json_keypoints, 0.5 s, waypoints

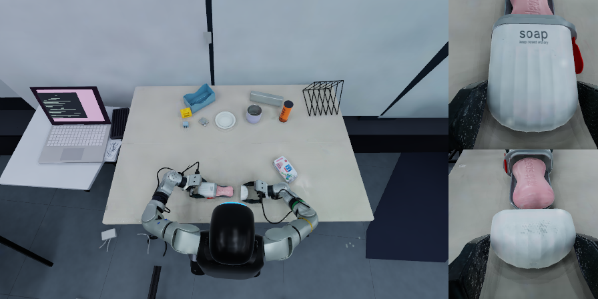R 245 -56 24, -2 94 -35, 100 1 -3, 67. L 250 130 28, -2 -77 -63, -100 1 2, 67. Camera -85 20 1071, 46 3 -89, 6 -100 0
{"right": {"points": [247.3, -168.3, 66.1, 201.4, -56.4, 25.3, 288.5, -55.5, 22.8]}, "left": {"points": [252.3, 222.7, 104.2, 206.4, 130.3, 29.1, 293.2, 129.6, 27.2]}}

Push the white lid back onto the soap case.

{"right": {"points": [251.9, -154.6, 59.9, 227.8, -40.8, 22.4, 274.0, -40.7, 21.7]}, "left": {"points": [252.3, 222.7, 104.2, 226.9, 130.1, 28.7, 272.7, 129.7, 27.7]}}
